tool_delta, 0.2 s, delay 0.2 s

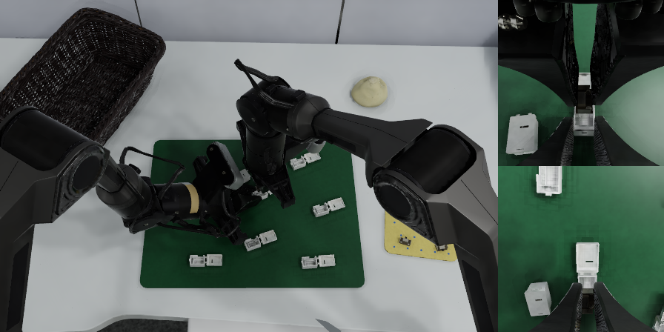R 20 821 445, 0 100 1, 44 0 -90, 10. L -2 848 434, 73 58 36, 43 1 -90, 15. Camera 866, -1 86 50, 100 1 0

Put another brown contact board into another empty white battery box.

R497499508501500500495 L500500500500500500497
